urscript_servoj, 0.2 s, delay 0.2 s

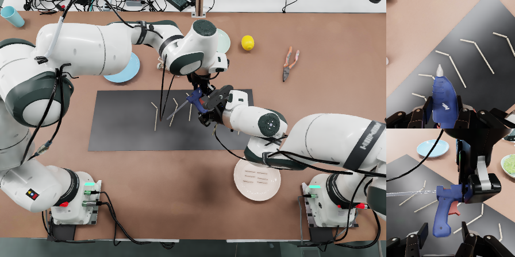R joints -60 -21 121 -149 -3 200 31, 308 -15 156, 49 47 -73, 69 -73 -1, 61. L joints -36 27 -20 -101 11 125 -18, 395 10 157, 0 1 -100, -68 -74 0, 43. Camera -105 33 1017, 36 0 -93, 1 -100 0
servoj([-1.0403, -0.3749, 2.1167, -2.5975, -0.0568, 3.4934, 0.5449]) # right
rq_move(80) # right
servoj([-0.6273, 0.4796, -0.3547, -1.7632, 0.1925, 2.1835, -0.3120]) # left
rq_move(132) # left

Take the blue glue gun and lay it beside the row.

servoj([-1.0195, -0.3678, 2.0984, -2.6018, -0.0522, 3.4817, 0.5351]) # right
rq_move(81) # right
servoj([-0.6305, 0.4842, -0.3559, -1.7566, 0.1910, 2.1879, -0.3200]) # left
rq_move(247) # left
